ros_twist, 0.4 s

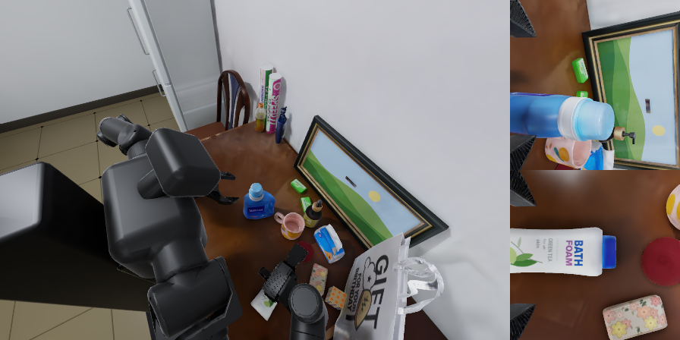R 212 -272 106, 8 3 -100, 38 -92 1, 108. L 257 137 176, 87 -27 -41, -30 -95 -1, 108. Camera 89 -313 949, 29 53 -80, 88 -47 0

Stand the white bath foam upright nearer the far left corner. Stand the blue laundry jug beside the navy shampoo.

right_twist: {linear: {x: -0.020, y: -0.002, z: 0.000}, angular: {x: -0.04, y: 0.10, z: 0.00}}
right_gripper: {position: 0.108}
left_twist: {linear: {x: -0.017, y: -0.046, z: -0.018}, angular: {x: 0.03, y: 0.06, z: -0.16}}
left_gripper: {position: 0.108}
